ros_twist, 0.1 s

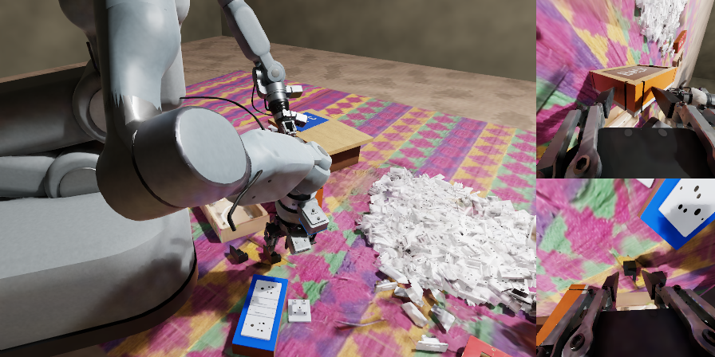R 239 -168 58, -4 33 -94, -99 -13 0, 43. L 394 130 140, 0 -71 -70, -1 -70 71, 64. Camera -5 -793 663, 28 81 -51, 95 -32 0

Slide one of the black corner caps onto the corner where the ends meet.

right_twist: {linear: {x: -0.020, y: 0.032, z: -0.081}, angular: {x: 0.03, y: 0.03, z: -0.02}}
right_gripper: {position: 0.044}
left_twist: {linear: {x: 0.000, y: 0.000, z: 0.000}, angular: {x: 0.00, y: 0.00, z: 0.00}}
left_gripper: {position: 0.058}
